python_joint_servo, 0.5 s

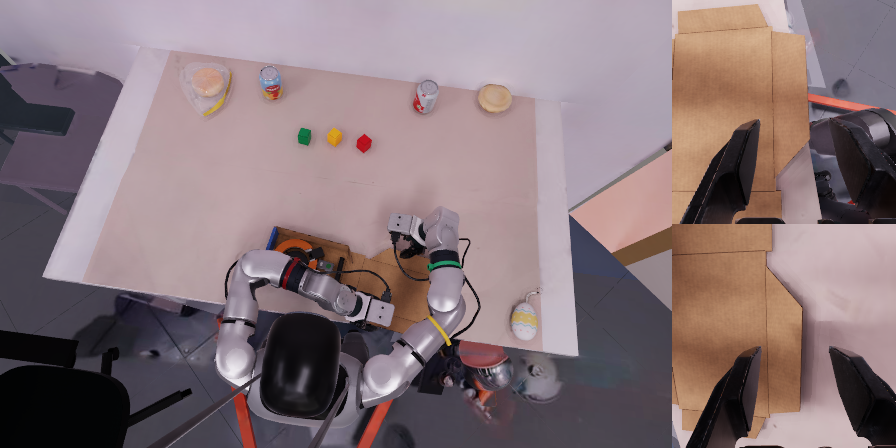R joints -91 -56 91 46 38 10 84, 337 -198 70, -7 34 -94, 98 -16 -13, 50. L joints -92 18 -74 -17 -86 54 8, 151 -141 74, -6 -62 -78, -98 18 -7, 50. Camera 2 -39 1057, 36 2 -93, 10 -99 2
right.servo_j([-1.581, -0.985, 1.594, 0.800, 0.663, 0.177, 1.468])
right.gripper.move(0.050)
left.servo_j([-1.609, 0.319, -1.287, -0.302, -1.505, 0.937, 0.144])
left.gripper.move(0.050)

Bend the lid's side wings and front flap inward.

right.servo_j([-1.585, -0.991, 1.604, 0.798, 0.656, 0.184, 1.468])
left.servo_j([-1.622, 0.201, -1.293, -0.252, -1.543, 0.949, 0.257])
left.gripper.move(0.051)
